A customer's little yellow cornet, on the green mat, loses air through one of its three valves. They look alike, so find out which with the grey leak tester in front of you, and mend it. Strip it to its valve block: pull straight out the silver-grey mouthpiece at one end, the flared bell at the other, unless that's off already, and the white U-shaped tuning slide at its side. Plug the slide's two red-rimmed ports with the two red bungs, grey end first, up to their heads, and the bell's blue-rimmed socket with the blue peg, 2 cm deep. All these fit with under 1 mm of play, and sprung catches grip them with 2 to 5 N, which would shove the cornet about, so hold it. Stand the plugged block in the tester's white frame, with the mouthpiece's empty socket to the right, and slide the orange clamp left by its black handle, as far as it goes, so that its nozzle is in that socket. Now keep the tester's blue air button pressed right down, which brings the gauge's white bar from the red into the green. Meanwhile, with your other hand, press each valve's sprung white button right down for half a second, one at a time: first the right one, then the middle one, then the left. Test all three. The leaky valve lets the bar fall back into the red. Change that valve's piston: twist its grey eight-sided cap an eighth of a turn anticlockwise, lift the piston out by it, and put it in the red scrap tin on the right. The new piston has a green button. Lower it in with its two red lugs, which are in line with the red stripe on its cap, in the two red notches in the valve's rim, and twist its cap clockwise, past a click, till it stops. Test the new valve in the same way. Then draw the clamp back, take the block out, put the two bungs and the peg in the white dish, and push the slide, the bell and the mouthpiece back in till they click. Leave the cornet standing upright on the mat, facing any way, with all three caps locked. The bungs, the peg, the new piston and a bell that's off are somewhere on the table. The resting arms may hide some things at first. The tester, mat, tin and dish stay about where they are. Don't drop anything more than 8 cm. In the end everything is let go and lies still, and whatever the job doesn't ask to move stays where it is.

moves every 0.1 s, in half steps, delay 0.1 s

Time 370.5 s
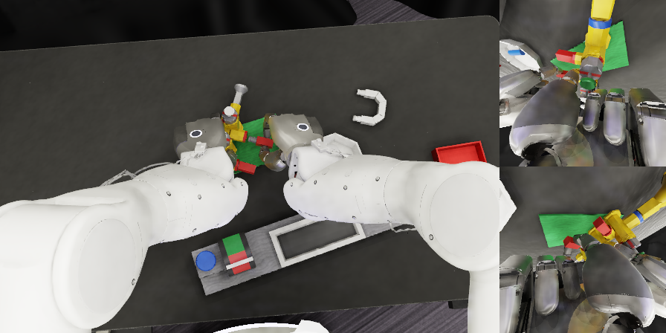C576 R511723322466594508476499403012e567615270 L488717318511599509447498585029e461605257

R506500499
R506500501
R508498501
R504498500
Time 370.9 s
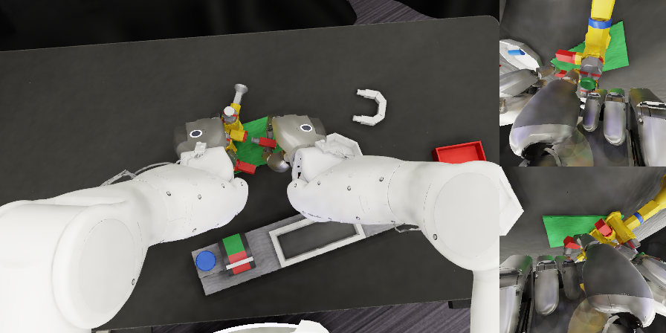C576 R513723322466594508476499403012e568614270 L488717318511599509447498585029e461605257

hold
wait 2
R500470500
R500440500
R502460504
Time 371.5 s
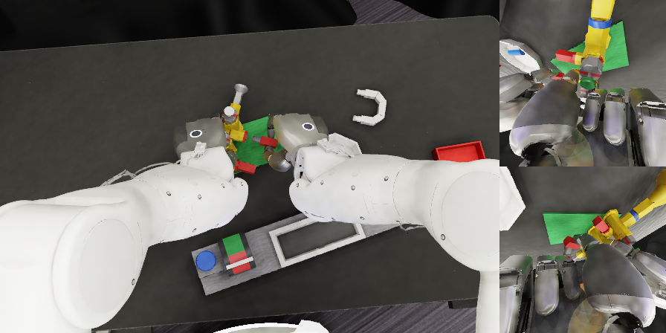C576 R513718322466594508476500403012e569612269 L488717318511599509447498585029e461605257

R502492502
hold
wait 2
R506500503500498500491e506500501
R521496508504494500491e524502498
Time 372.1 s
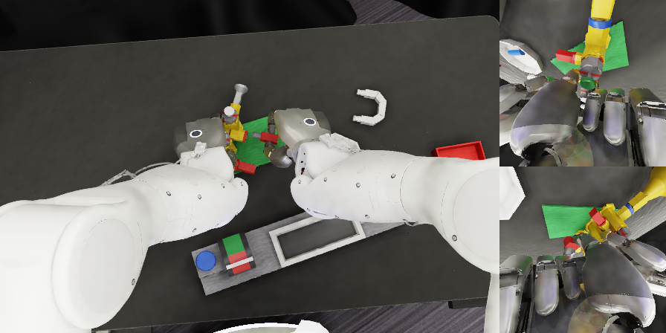C576 R513715322465593508477500403012e572609269 L488717318511599509447498585029e461605257

R541492514510490501491e547504496
R557490515514486501491e567508492
R569490512516482501491e580510485
R576490505516482501491e586512477
